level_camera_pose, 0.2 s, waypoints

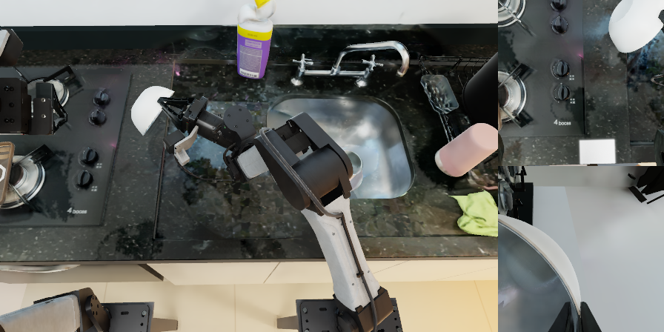R -158 569 441, -91 -18 38, 16 -98 -8, 6. L -309 396 276, 0 89 46, 100 -1 2, 98. Camera 870, 5 89 45, 100 -5 0
R460642360409482538516402492006 L423599319500589546600499502098

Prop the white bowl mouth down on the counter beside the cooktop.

R461646362409479537519402493000
